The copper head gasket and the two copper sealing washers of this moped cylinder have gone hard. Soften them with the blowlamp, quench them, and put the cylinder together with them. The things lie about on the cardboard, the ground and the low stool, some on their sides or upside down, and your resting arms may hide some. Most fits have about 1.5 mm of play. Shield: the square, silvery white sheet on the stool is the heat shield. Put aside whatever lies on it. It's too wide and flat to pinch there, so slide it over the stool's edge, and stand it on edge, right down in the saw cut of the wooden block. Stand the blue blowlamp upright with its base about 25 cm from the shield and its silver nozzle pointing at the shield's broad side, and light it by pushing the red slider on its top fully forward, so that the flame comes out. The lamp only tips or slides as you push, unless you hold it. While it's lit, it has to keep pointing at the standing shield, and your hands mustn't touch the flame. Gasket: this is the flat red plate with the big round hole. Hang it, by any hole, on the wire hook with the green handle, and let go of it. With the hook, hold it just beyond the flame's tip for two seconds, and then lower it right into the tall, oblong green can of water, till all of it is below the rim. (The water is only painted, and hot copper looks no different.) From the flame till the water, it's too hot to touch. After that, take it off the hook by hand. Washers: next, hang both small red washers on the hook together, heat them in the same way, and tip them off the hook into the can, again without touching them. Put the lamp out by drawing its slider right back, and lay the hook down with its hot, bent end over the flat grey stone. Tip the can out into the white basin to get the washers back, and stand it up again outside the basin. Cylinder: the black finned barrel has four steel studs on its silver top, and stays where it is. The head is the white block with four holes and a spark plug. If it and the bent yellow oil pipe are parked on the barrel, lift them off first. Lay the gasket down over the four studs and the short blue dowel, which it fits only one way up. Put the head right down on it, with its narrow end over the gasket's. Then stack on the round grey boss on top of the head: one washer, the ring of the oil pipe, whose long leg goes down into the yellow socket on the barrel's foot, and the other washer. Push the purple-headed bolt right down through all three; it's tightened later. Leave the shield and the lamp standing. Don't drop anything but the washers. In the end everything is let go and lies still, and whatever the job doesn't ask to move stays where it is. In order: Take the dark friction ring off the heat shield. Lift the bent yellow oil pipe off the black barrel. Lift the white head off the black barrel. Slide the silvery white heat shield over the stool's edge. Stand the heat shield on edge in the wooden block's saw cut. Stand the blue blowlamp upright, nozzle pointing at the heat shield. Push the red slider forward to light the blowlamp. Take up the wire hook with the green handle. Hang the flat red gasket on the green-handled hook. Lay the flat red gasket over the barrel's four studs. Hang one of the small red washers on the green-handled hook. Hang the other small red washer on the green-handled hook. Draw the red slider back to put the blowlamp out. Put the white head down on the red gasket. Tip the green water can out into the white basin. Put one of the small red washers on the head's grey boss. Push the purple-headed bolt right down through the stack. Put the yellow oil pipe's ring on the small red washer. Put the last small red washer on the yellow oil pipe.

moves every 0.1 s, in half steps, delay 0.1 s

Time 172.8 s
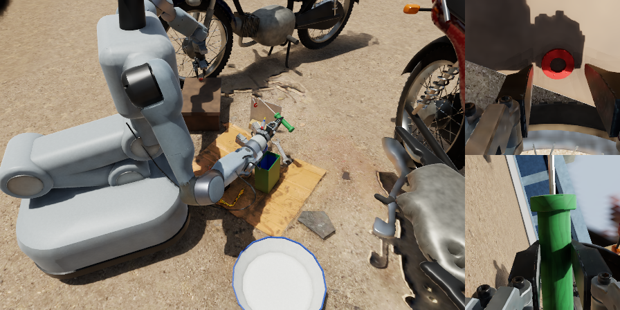C546 R562705513566489575508403479022e476675383 L450735656498600510410502457037e414604591

L499506503
L501504502
L503504501
L502504499
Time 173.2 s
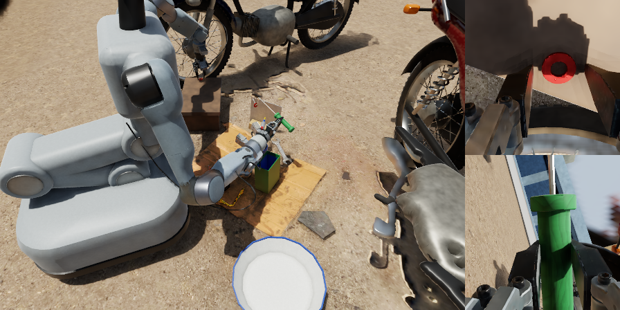C546 R562705513566489575508403479022e476675383 L449736656497600510410502456037e415605591

L500506500
L500500500
L500500500
hold
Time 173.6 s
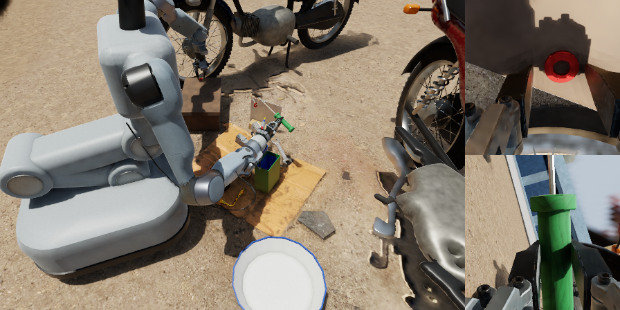C546 R562705513566489575508403479022e476675383 L450736657498600510410502456037e416605591

hold
L499502498
L499506498
L499504498500500500462
L499504498500500500462
L495504496498500501474
L495504496498500501476
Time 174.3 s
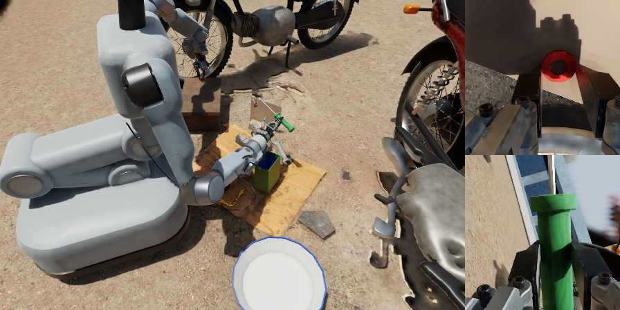C546 R562705513566489575508403479022e476675383 L450736657499600510410503456024e416605591

L495504496501500502476
L495504496501500502476
L497504495
L495504496
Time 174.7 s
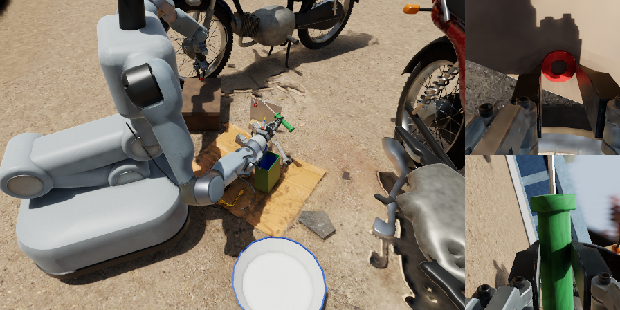C546 R562705513566489575508403479022e476675383 L450736657498599510410503456024e415604591

L495504496
L495504496
L495504496
L495504496
L495504496
L495504496
L501472490
L505440482497500499490
L527436468494498494490
L541450454493498493490
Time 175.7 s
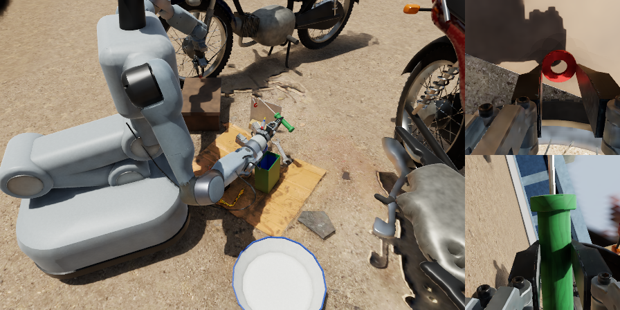C546 R562705513566489575508403479022e476675383 L450728654498600508411502455024e410601591

L551466443490500492490
L548474442490498492490
L545478444490498492490
L544478443490498492490
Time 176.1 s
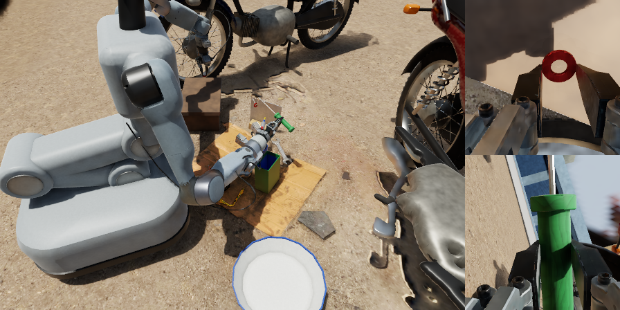C546 R562705513566489575508403479022e476675383 L459723643502600501411503454024e405598591

L543476445491498494490
L544476443491498494490
L545476444490496492490
L542478444488498493490
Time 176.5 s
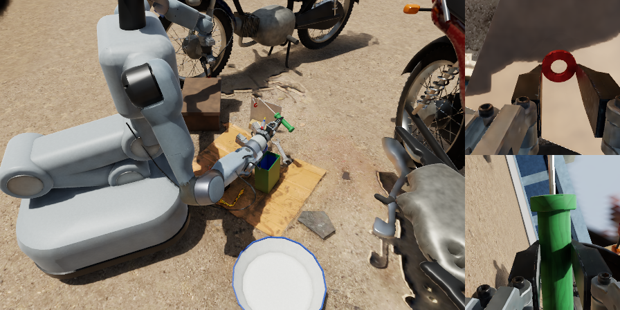C546 R562705513566489575508403479022e476675383 L467719631507600495413503451024e403597591

L542478447491498494490e487508499
L543476445491498494490e487508499
L541478442490498492490
L539478443491498494490
